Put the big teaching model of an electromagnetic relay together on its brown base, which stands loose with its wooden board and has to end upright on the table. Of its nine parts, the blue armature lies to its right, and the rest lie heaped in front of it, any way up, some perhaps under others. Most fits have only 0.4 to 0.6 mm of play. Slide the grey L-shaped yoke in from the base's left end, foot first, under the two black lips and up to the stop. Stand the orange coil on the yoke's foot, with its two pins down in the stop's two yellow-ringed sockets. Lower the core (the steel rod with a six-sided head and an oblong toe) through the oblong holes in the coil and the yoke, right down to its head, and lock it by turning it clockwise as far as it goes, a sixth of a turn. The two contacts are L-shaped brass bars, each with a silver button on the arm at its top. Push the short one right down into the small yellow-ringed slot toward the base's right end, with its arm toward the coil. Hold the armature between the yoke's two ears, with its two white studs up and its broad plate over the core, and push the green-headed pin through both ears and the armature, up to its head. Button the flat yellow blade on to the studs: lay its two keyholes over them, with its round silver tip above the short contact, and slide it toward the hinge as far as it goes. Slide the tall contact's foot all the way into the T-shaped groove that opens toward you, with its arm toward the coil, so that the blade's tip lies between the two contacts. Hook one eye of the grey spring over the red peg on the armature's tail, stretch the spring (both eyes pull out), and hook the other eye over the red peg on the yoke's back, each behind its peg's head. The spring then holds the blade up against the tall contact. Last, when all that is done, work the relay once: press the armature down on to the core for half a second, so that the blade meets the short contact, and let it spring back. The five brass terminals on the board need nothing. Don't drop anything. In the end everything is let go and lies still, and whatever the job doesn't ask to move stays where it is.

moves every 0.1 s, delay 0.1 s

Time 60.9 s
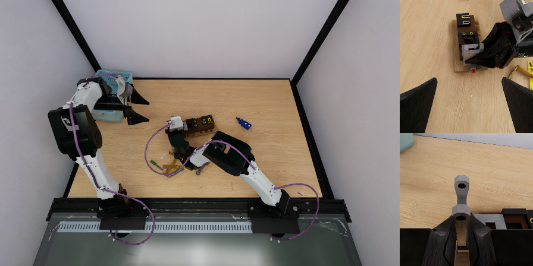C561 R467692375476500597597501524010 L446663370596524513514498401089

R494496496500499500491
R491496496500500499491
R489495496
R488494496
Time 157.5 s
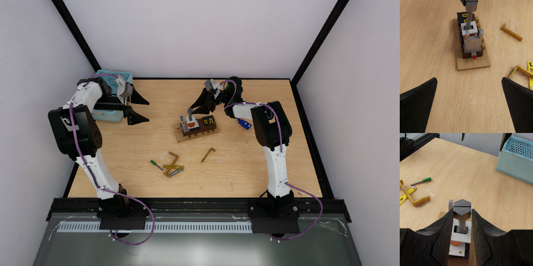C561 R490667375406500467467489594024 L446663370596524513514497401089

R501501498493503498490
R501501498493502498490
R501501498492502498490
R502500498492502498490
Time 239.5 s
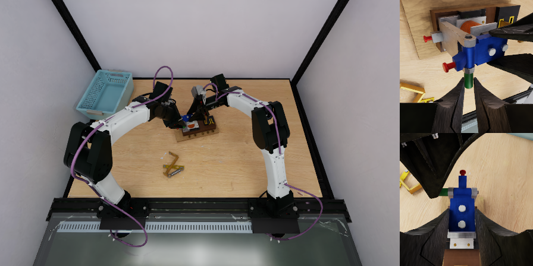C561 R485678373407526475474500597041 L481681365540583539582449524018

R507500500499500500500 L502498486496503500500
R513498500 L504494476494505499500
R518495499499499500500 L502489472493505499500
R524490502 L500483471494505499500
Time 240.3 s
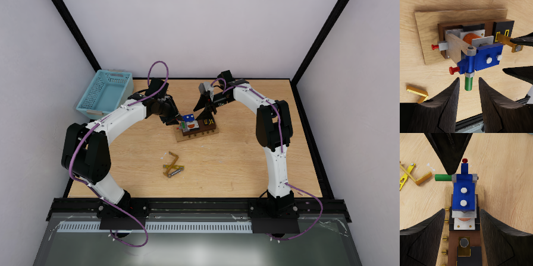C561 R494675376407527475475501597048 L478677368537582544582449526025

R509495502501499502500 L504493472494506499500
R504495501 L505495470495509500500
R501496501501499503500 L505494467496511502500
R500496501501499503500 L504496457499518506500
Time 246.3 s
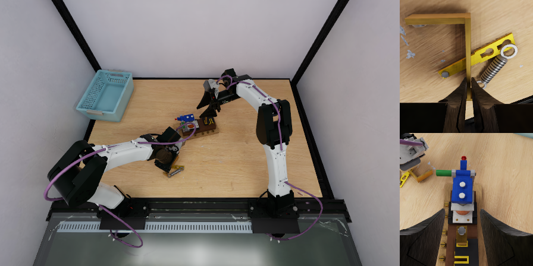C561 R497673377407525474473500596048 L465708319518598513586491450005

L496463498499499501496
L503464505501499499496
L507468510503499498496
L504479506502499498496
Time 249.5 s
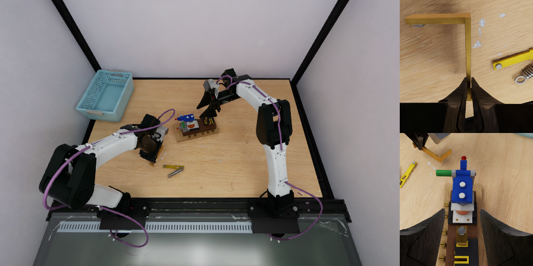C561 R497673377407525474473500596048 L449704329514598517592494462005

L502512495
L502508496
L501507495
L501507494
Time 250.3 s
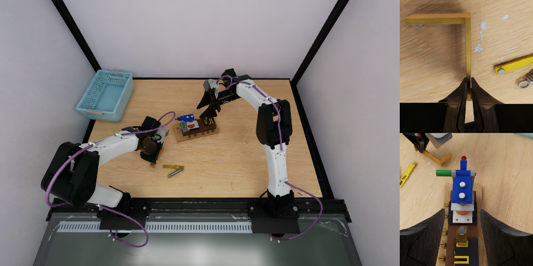C561 R497673377407525474473500596048 L449707329514598517592493462005

L501503497498501499513
L501501499499501499511
hold
hold
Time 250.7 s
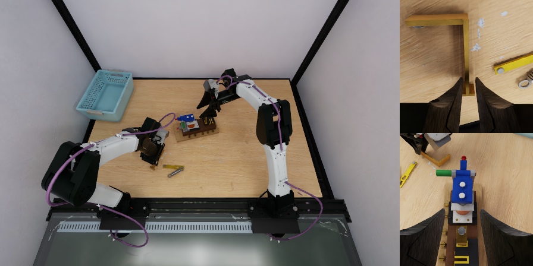C561 R497673377407525474473500596048 L449707328516598516591492460016

hold
L498498497499499501500
L496496494498499502500
L494488491497499502500
L492481489496499502500
L493472492
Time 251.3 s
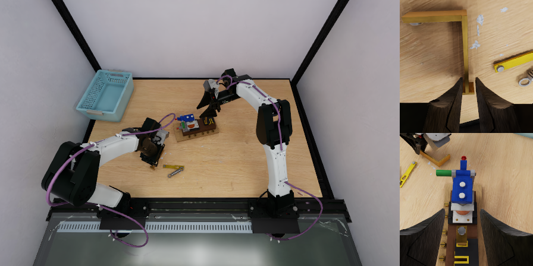C561 R497673377407525474473500596048 L448707326515598513591491460016

L496466499501499500500
L499470504503499499500
L499476504503499499500
L499485502
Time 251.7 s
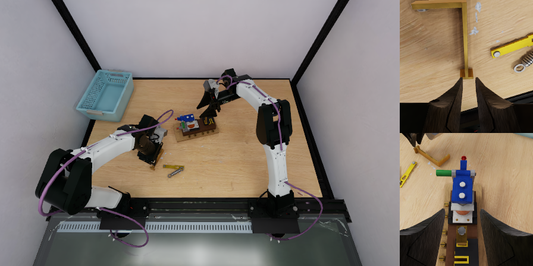C561 R497673377407525474473500596048 L448701326515598514591492460016

L499489502
L499490503
L500490504
L500490504
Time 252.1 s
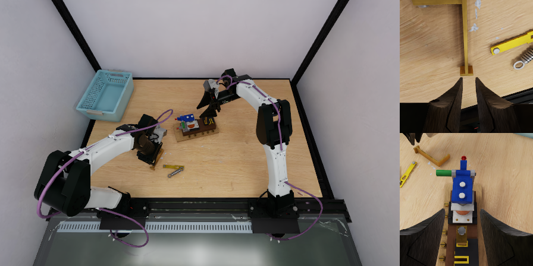C561 R497673377407525474473500596048 L447700325515598513591492461016

L500491504
L500494502
L499497500
hold
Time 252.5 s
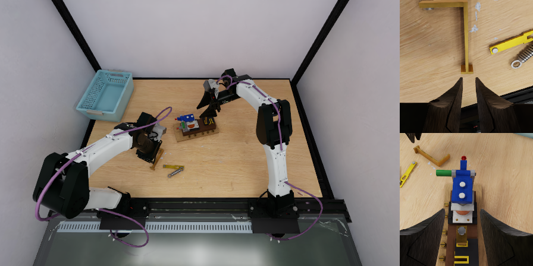C561 R497673377407525474473500596048 L448697326515598515592492461016

hold
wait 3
R498498497501500499500 L505498507502496497500
R496495494501499499500 L509496512504492494500
R493485489503497498500 L518487529510482486500
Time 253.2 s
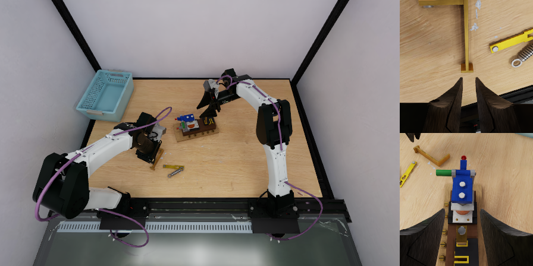C561 R497673377407525474473500596048 L447697326515598515592492461016

R492474485505496497500 L527479544516474479500
R487459477509494497500 L531464560522468473500
R483447471513492497500 L532453570526466469500
R482436461516491497495 L528440574528467466500
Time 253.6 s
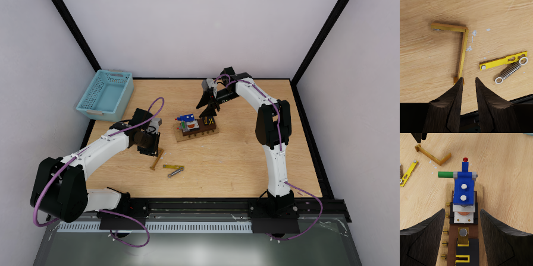C561 R497671376408529474473500596048 L451694334523593527596483477016

R483427457519490497495 L523432575530468465500
R487425450521490496494 L517423571531471465500
R490428447523489495500 L513416568532473465500
R493442442524489490500 L509408561532476465500
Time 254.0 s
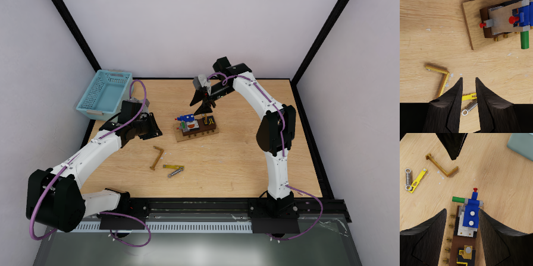C561 R491655366412536470464487592044 L456679352533575558592460501016

R495454440527489486500 L506401556533478465500
R492481447524492481495 L503396547533481464500
R490502455523496477495 L501392540534484464500
R485532471514503474494 L500389529533487462500
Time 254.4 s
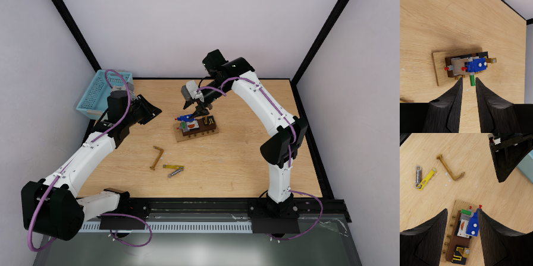C561 R486640348421554471450470581040 L457654368535542584572431505016

R484557484506510471500 L501385521532490460500
R481573497500518471500 L506384508530496457500
R479580503497524471500 L510382498529502455500
R475586501495531471495 L513395490525507458500
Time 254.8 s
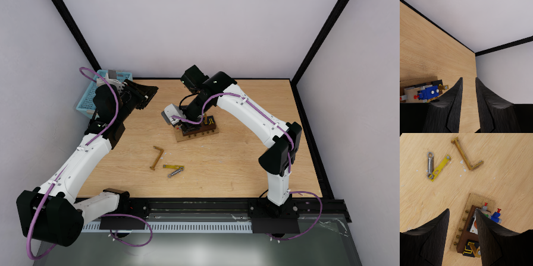C561 R480653339438575477445480581036 L458627374535509593545411492016

R473587496494537471495 L515407484522510462500
R469579486496543474495 L514432484516510472500
R466569479498547476500 L511452487512508481500
R463558474501544482500 L509467490509506489500
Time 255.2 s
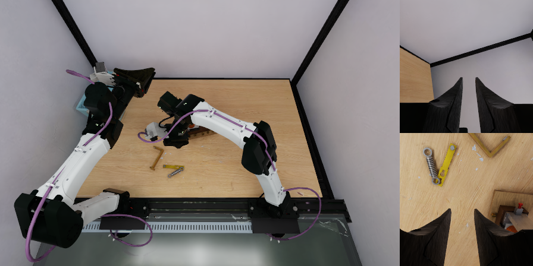C561 R473679335459590486469501595031 L460607373537484592516404477016

R461550472503540488500 L507476492508504493500
R464536481505528495500 L506480493507503495500
R468525489505518500500 L506482494507503496500
R477513499505510503500 L505484494506503496500
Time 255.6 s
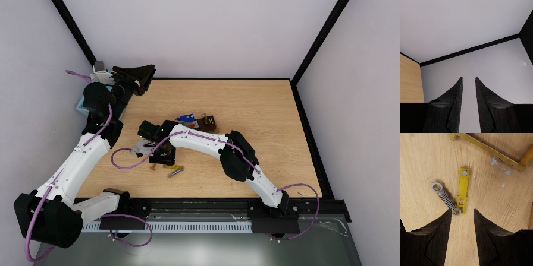C561 R464697324474597495499504600030 L461604372538480590510404475016

R484507504504506503500 L505484494506502497500
R489503504504504503500 L504486495506502497500
R490501503503502503500 L503489497505501498500
R491501502503501503500 L500492499503500499500
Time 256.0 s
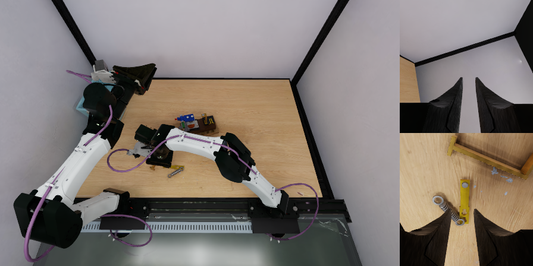C561 R462699324474597498505503600030 L462601371539476589507405471016

R491501502503501502500 L500497500
R492501502503500502500
R492501502503500502500 L500503501
R493501501503500502500 L500504502
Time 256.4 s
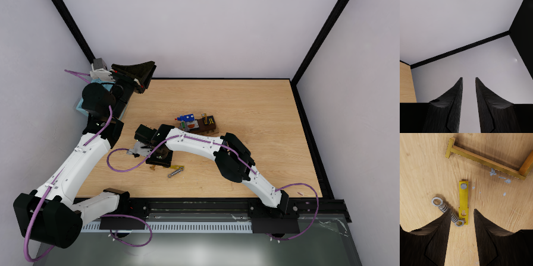C561 R462699324474596499506503600030 L462598370539473588506405468016

R494500500 L499504502
R496500499 L499504502
R498500499 L500504502
L500503502
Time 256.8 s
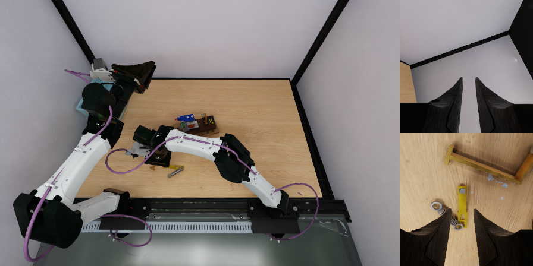C561 R460699324472596502506500600030 L462598370539473588506405468016

L499503502
L500503502
R499502500 L500503501
R497504501500500501500 L500503501
R495510501 L500502501
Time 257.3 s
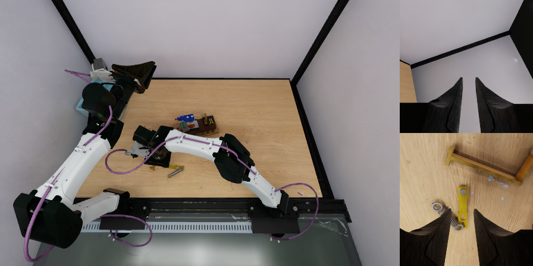C561 R459700324472596502506500600030 L462599370539474588506405469016

R493515501
R494520501
R496523499
R498521498
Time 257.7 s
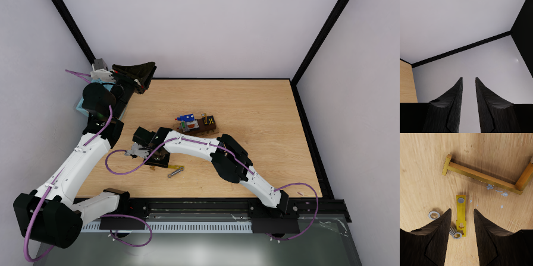C561 R457703325470596502506500600030 L462599370539474588507405469016

R500518497499500499500
R502514497
R503511497
R504508497
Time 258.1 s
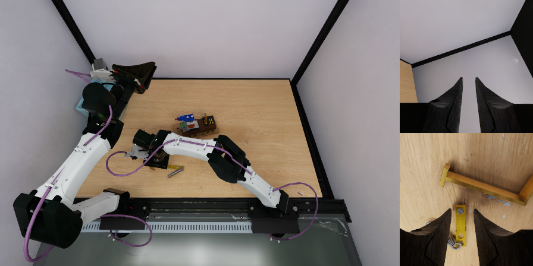C561 R456707325470595502506499600030 L462599370539474588507405469016

R505507496
R505507496
R505506496
R503503498
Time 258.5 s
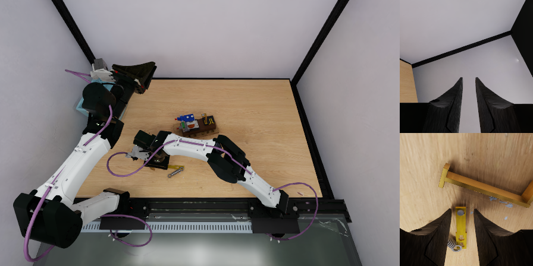C561 R457709325471596502506500600030 L463599370539474588507405469016

R501501498
R501501498500500499470
R501501498500500499470
R501501498499500499481
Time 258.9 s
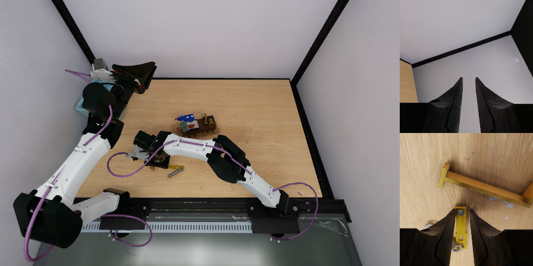C561 R457709325471596502507499600016 L463599370539474588507405469016

R501501498499500499488
R501501498499500499488
R501501498499500499488
R502501500
R503500503
R504500506
R504500509
R504498512
R504496516
R506489514499500498490
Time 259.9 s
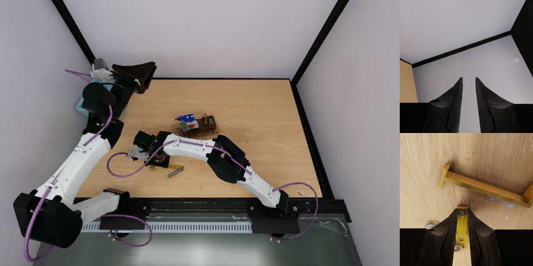C561 R457709325471596502507500600013 L463599370539474588507405469016

R508482512499500497490
R508472512
R506462512
R501464514501500502490
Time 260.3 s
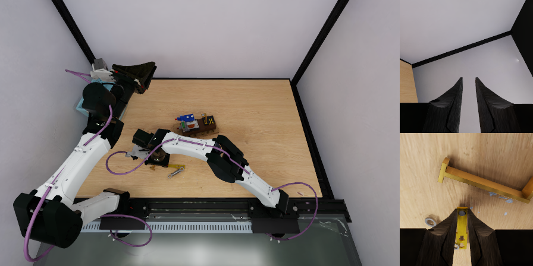C561 R458706325474597501507501600013 L463599370539474588507405469016

R498469515502500503490
R500480514
R502485512
R503490512
